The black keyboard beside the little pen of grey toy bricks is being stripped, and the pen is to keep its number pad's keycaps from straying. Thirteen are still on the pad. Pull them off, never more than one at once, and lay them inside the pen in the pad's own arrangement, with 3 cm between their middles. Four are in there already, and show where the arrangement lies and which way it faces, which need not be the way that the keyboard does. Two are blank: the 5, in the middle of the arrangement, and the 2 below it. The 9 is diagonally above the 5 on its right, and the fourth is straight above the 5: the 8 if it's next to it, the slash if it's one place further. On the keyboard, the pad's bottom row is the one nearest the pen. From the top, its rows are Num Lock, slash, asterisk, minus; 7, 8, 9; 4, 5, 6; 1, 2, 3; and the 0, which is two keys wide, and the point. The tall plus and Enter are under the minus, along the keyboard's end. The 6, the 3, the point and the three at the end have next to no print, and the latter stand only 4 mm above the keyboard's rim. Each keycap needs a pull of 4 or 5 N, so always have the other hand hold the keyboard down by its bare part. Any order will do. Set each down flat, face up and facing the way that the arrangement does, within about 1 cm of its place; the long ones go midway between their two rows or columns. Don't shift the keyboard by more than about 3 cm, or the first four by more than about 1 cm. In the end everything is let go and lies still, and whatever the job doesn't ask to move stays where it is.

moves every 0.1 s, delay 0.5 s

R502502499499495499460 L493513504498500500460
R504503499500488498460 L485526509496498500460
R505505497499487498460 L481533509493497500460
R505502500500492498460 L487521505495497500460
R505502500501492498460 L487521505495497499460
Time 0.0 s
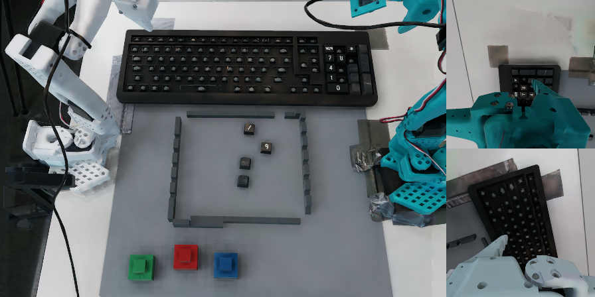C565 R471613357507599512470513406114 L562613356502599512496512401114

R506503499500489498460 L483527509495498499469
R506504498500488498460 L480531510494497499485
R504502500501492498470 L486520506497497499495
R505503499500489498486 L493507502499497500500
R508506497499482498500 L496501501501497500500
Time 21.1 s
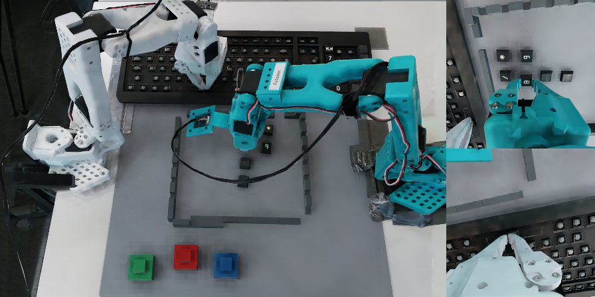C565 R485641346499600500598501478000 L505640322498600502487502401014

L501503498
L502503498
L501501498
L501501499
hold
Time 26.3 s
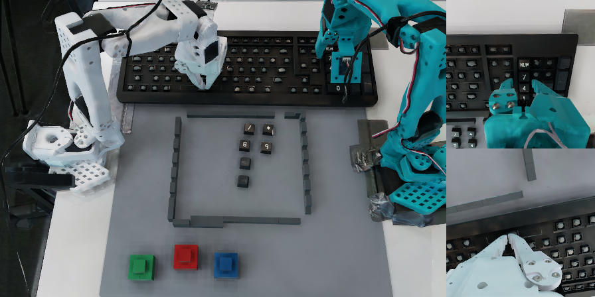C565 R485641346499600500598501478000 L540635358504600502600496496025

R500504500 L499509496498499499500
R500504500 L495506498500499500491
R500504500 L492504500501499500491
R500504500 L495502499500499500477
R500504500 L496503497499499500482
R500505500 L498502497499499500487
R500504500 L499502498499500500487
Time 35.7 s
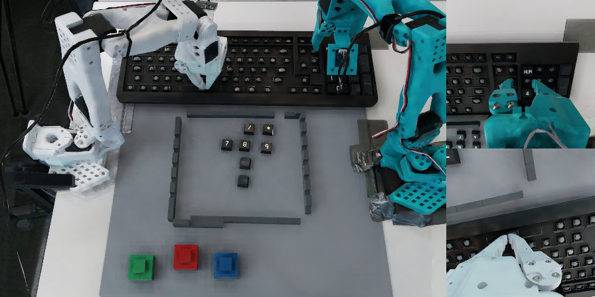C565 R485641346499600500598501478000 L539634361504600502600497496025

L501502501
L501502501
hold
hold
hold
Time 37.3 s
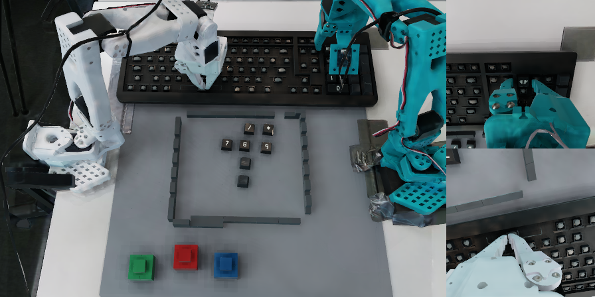C565 R485641346499600500598501478000 L541637363503600503600497495024

R500504500 L498502497499500500487
R500505500 L499502498
R500504500
R500504501 L500495499
R500504500 L502491500500501500490
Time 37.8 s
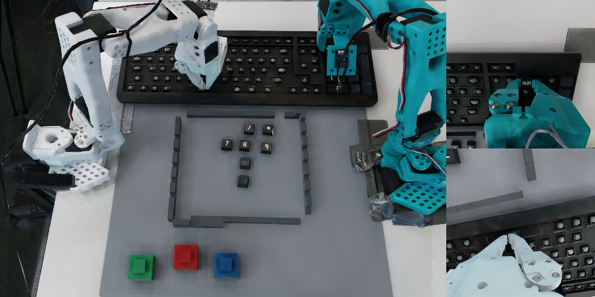C565 R485641346499600500598501478000 L540638363503600503600497497014

R500504500 L501490501
R500503500 L501490499
R501502500 L501488499
R500502501 L501487500
R500501500 L499489502
R500500500 L500489501
L500491501
L499494502
L500496502
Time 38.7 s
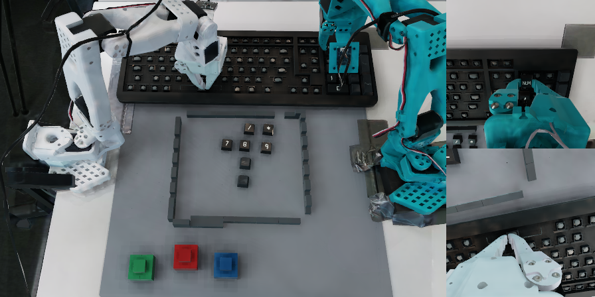C565 R485641346499600500598501478000 L540635362504600501600496497014

L500496501
L500496501
L500497501
L500497501
hold
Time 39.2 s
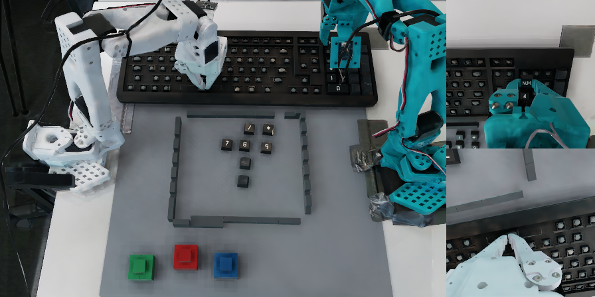C565 R485641346499600500598501478000 L540633363504600502600496496014

hold
hold
hold
L489500490500501500490
L477500480500502500490
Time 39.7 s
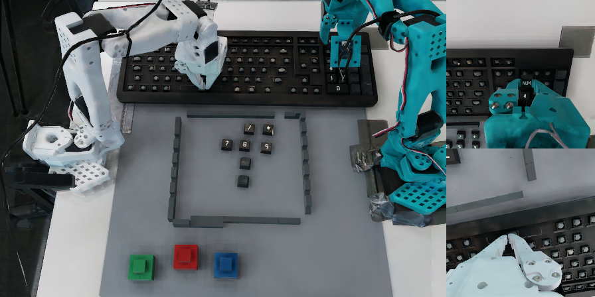C565 R485641346499600500598501478000 L540632363504600502600496496014

L471502474
L470501475499499500490
L473501477
L473502476500499500490
L472502475500500500490
L473501476
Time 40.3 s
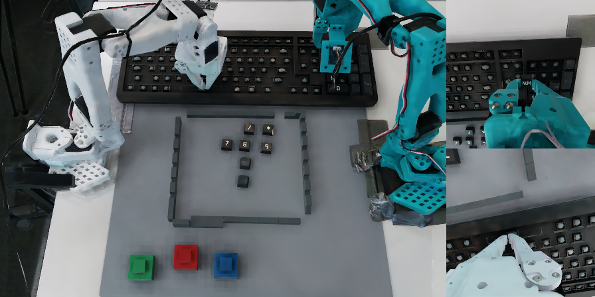C565 R485641346499600500598501478000 L535631359503600502600497492014

L474501476500500500490
L472502475
L474503475
L475505476499499499490
L474507475499500499490
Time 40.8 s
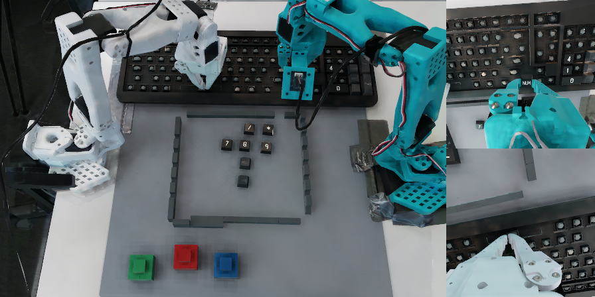C565 R485641346499600500598501478000 L521631348502600503599498490014

L475508476
L479513480499500498490
L485517484
L490516487
L492511490
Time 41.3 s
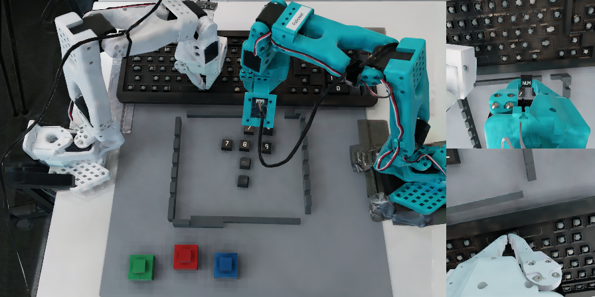C565 R485641346499600500598501478000 L507631337500600504599500487014

L496511493
L499513495
L501512496
L502512495
L502511495
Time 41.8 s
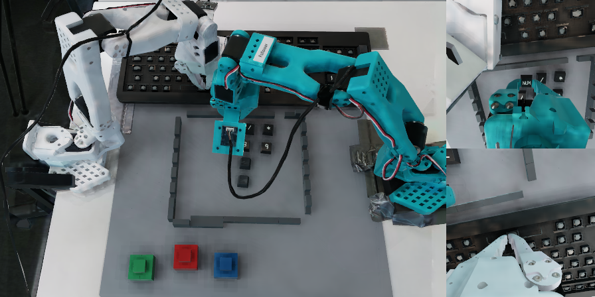C565 R485641346499600500598501478000 L498636330502600503599499486014

L502508496
L503504498499500498514
L503501501500501500507
L503501500
L502501499
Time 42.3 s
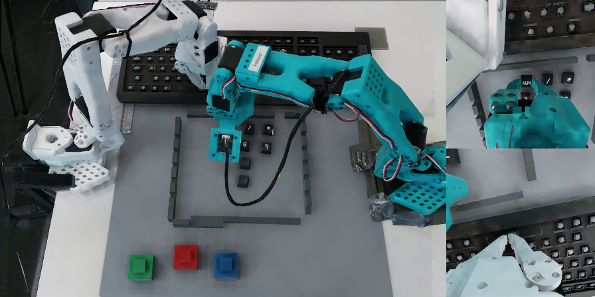C565 R485641346499600500598501478000 L497640329500600503599500486014

L500502499
L501502499
L501502498
L501502499
hold
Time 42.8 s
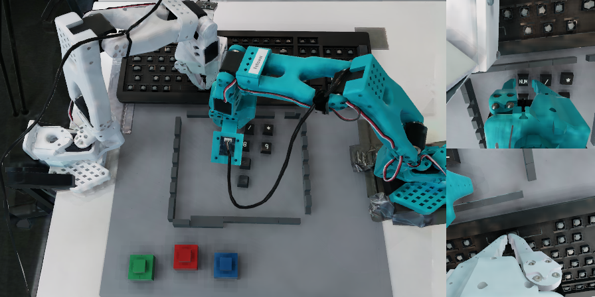C565 R485641346499600500598501478000 L498641329501600503599499486021

hold
L499496497500499500500
L498492495
L499486499
L499482501
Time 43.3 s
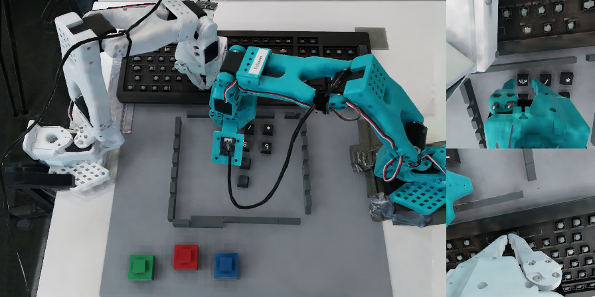C565 R485641346499600500598501478000 L498641329501600503599499486021

L507480507500498501505
L517481512500497500505
L527488517
L531495519500499499500
L531497519
L530497519500499500500
L531499520
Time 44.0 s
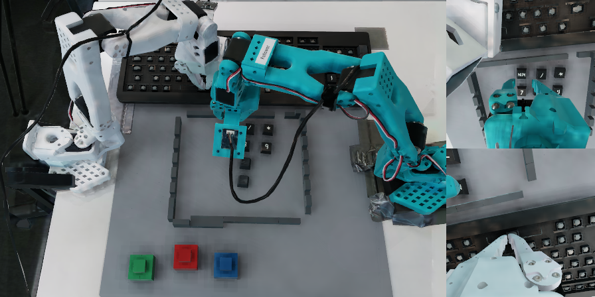C565 R485641346499600500598501478000 L499634329501600503599500487023

L531500520500499500500
L531500519
L531500520500499500500
L529500518
L518500511
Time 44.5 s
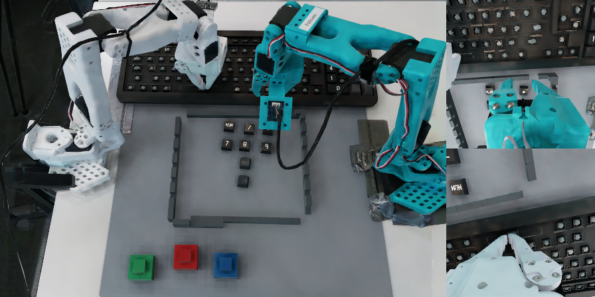C565 R485641346499600500598501478000 L515632338503600502600497491025

L514503509
L515504510500499500500
L516504509
L513505507
L511504505
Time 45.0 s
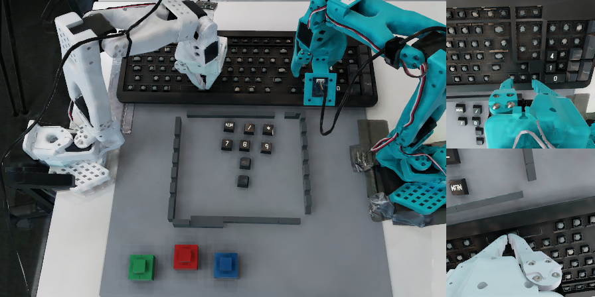C565 R485641346499600500598501478000 L530632347504600501600497493025

L509503504500499500500
L508503504
L507503504
L508504503
L508503503
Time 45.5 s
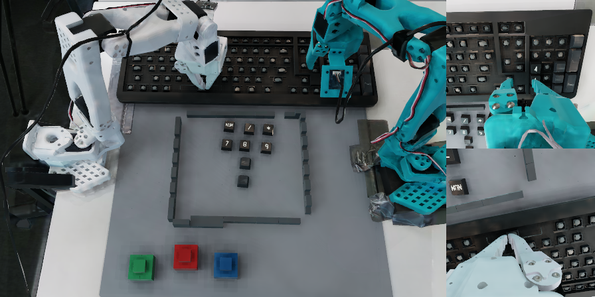C565 R485641346499600500598501478000 L536633351503600503600498494025

L505503502
L503502501
L502501500
L502501500
L502501500
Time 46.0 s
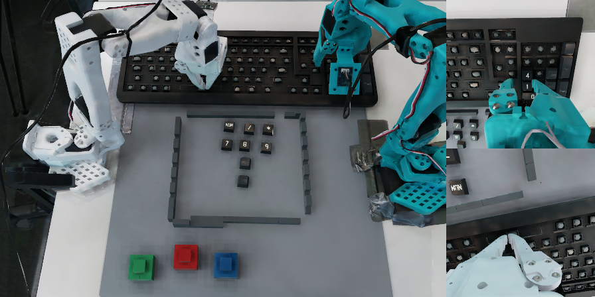C565 R485641346499600500598501478000 L539634353502600504600498495025

hold
hold
hold
hold
hold
R500503500 L501504500499500500500
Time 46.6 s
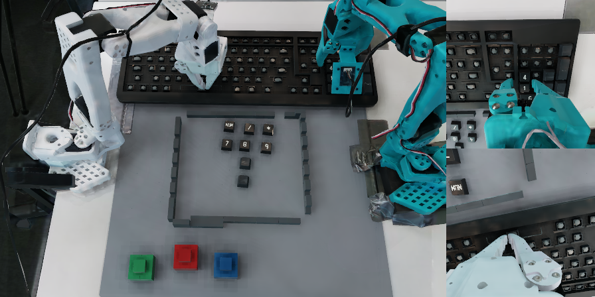C565 R485641346499600500598501478000 L540635353503600503600498495025

R500506500 L501508501
R500505500 L500509500499500500500
R500504500 L499509497499499499500
R500504500 L496506498500499500491
R500504500 L492503501501498500491
R500504500 L494501501500499500477
R500504500 L496502499500499500482
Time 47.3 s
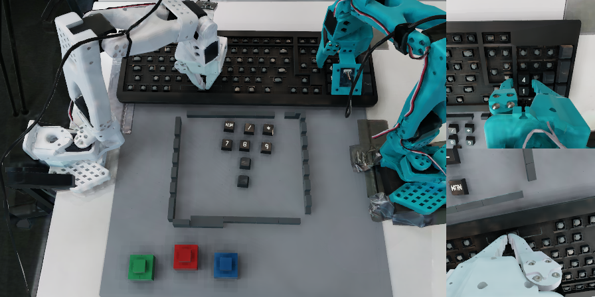C565 R485641346499600500598501478000 L540637353503600503600497495025

R500504500 L498501499500500500487
R500505499 L499501499499500500487
R500504500 L498501500500500500487
R500504500 L499502499
R500504500 L499502499
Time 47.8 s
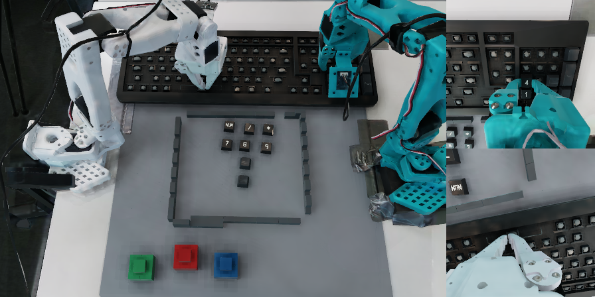C565 R485641346499600500598501478000 L539638354503600503600497496014

R500504500 L500495500
R500504500 L501491500
R500504500 L501491500500501500490
R500503500 L501490500
R500502500 L501488500
R500502500 L500488501
R500501500 L500488502
R500500500 L500488503503500501490
L500491503
L499494503
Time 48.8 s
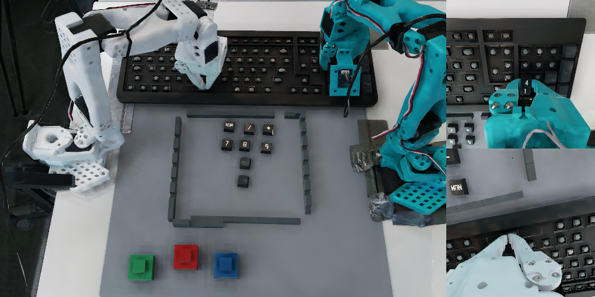C565 R485641346499600500598501478000 L540637353504600500600496496014

L500495502
L500495502
L500496502
L500496502
L500497501
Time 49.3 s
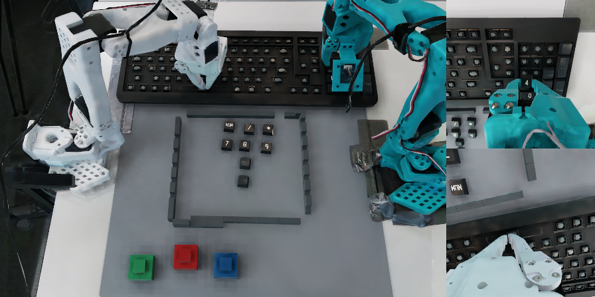C565 R485641346499600500598501478000 L540634353504600500600496496014

L500498501
hold
hold
hold
L489499490
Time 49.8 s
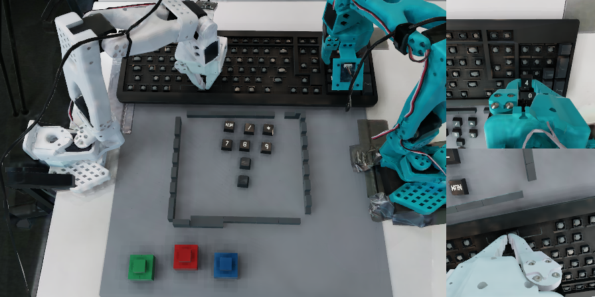C565 R485641346499600500598501478000 L539633353504600501600496496014

L478498479500501500490
L484500483
L485501483499499500490
L478501478
L473501473500500500490
L483501482
L484501482
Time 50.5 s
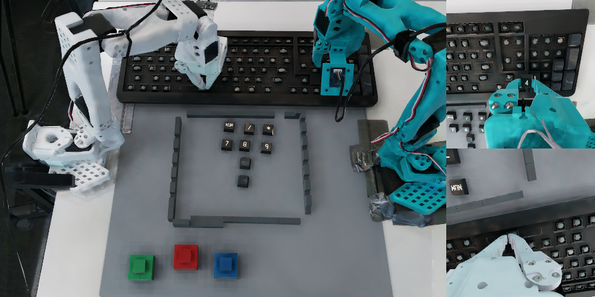C565 R485641346499600500598501478000 L535631350502600503600498494014

L478502477
L473502474500499500490
L483501483
L484502482499500499490
L478502478
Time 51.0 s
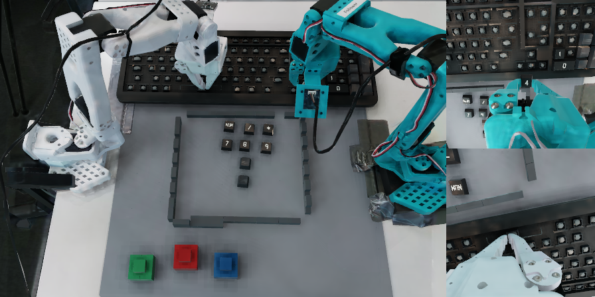C565 R485641346499600500598501478000 L525631341502600503600498491014

L474502473
L484502482
L484505483500500499490
L478506478
L476508474
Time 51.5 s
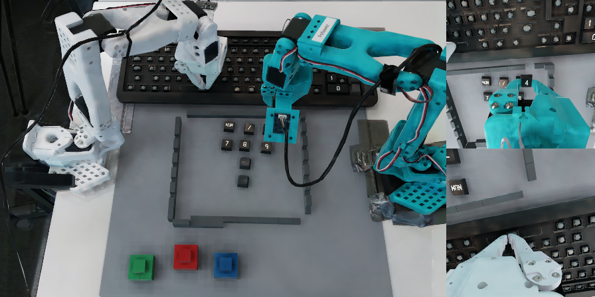C565 R485641346499600500598501478000 L514631331500600503599500489014

L484506482500499499490
L489511486500500499490
L490515488
L491515488500501499490
L492511491
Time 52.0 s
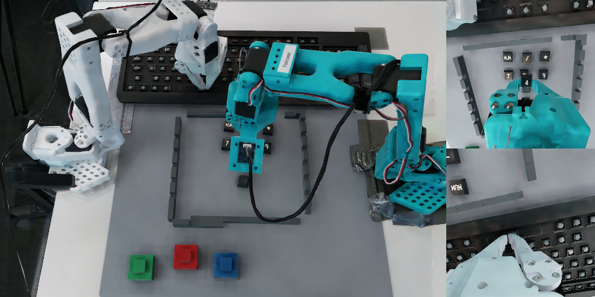C565 R485641346499600500598501478000 L502632320500600503599500487014

L496511495
L500512497500499499490
L502511497
L503512497500499497490
L502511497
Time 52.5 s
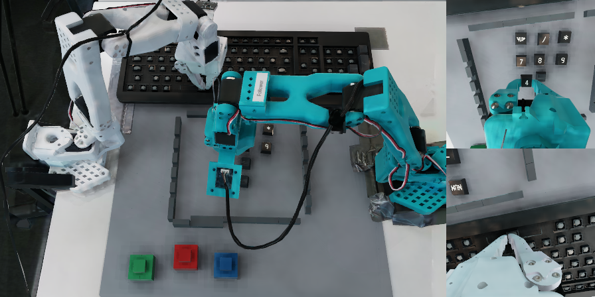C565 R485641346499600500598501478000 L496636314501600503599499486014

L503509496
L503504498500500499514
L502500501500501500507
L502501501
hold
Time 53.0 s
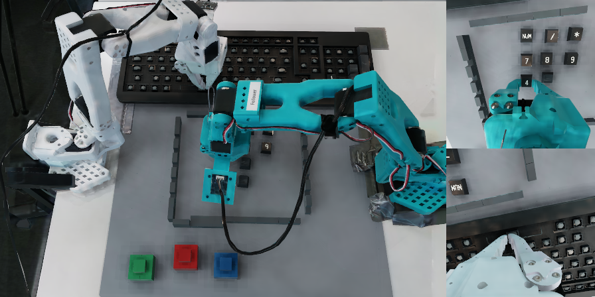C565 R485641346499600500598501478000 L495640314500600503599500486014

L501502500
hold
hold
L501496499
L501492499
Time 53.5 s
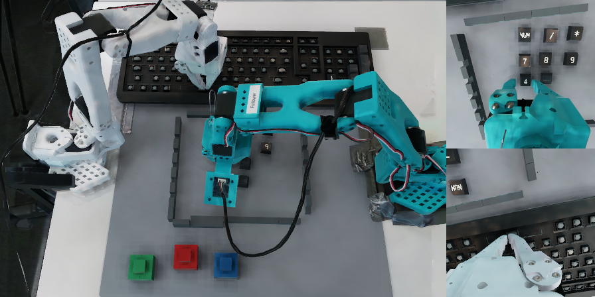C565 R485641346499600500598501478000 L495641313501600503599499486021

L500486499
L500484500
L506481508500499501505
L515482514500497501505
L524489520
L527496523500499499500
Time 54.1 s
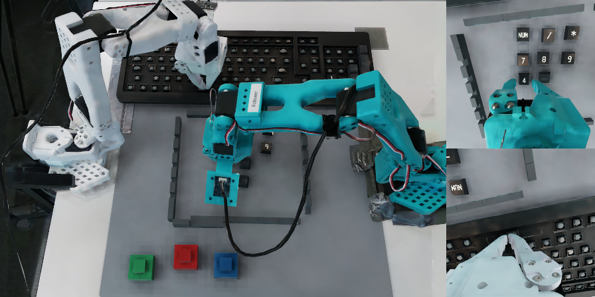C565 R485641346499600500598501478000 L496640313502600502599498486021

L524497521
L524498521
L527500523500499500500
L525500521
L525500521500500500500
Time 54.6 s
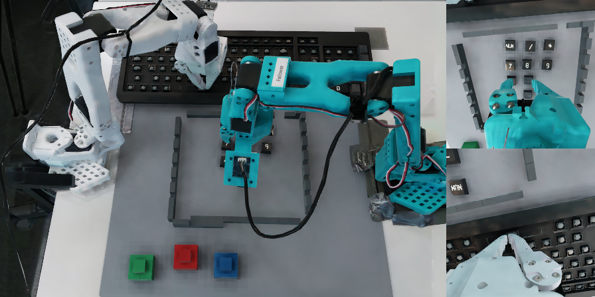C565 R485641346499600500598501478000 L503632318502600502599499489025

L527500522500499500500
L525500521500500500500
L525500520500499499500
L526501522
L525501521
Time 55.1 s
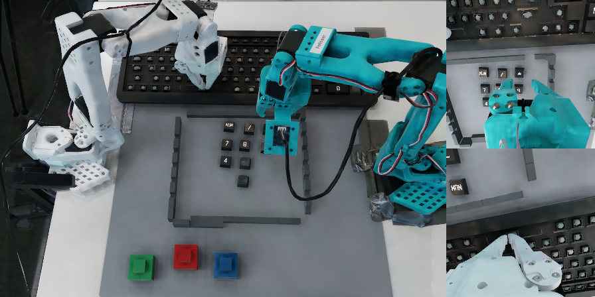C565 R485641346499600500598501478000 L516632329502600502600498491025

L521504516500500500500
L517506513
L514505511
L512505508
L510505506498500499500
